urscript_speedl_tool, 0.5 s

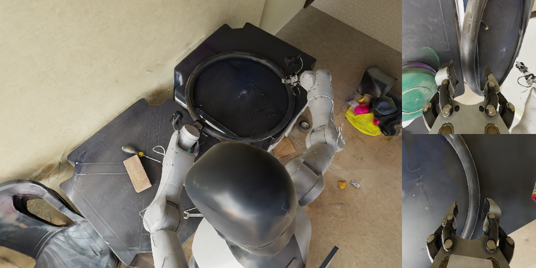R 472 1089 871, -21 75 62, 95 0 33, 58. L -6 1085 589, 22 71 66, 57 -65 51, 60. Camera 1198, 0 90 44, 100 0 0

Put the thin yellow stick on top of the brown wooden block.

speedl(in_tool([0.023, -0.113, -0.067, 0.11, -0.10, -0.18]), a=5) # right
rq_move(128) # right
speedl(in_tool([-0.013, -0.024, -0.094, -0.03, -0.18, 0.45]), a=5) # left
rq_move(137) # left
